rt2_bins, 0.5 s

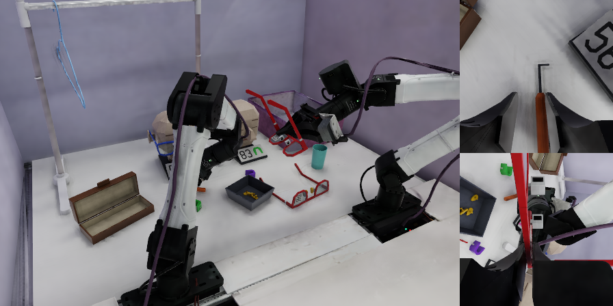R 167 -57 227, 16 87 -46, 25 42 87, 4. L 349 156 35, 50 68 -53, 78 -62 -6, 31. Camera -466 417 610, 78 -39 -49, -45 -89 1

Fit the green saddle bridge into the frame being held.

0 128 128 128 128 128 128 255 113 130 132 124 152 62 136
